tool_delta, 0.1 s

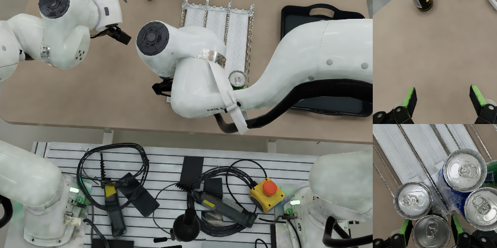R 6 879 474, 19 95 25, 80 -1 -60, 64. L -209 886 651, 18 88 43, 82 11 -57, 83. Camera 980, 1 93 36, 100 -1 0

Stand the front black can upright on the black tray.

R498500501500500500496
